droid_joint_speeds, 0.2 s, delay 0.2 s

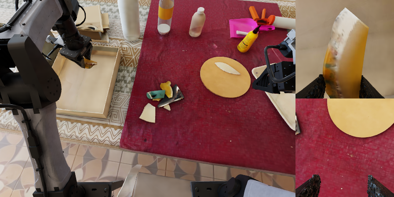R joints -27 83 79 -74 -18 -27, 279 -313 187, 32 18 -93, 6 -98 -17, 53. L joints 3 138 130 -83 0 -65, 461 258 71, -3 1 -100, 92 -38 -3, 38. Camera 61 10 552, 44 0 -90, -1 -100 0

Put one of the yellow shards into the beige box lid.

[0.00, 0.00, 0.00, 0.00, 0.00, 0.00, 0.43, -0.04, -0.02, -0.26, 0.20, -0.03, -0.01, 0.63]
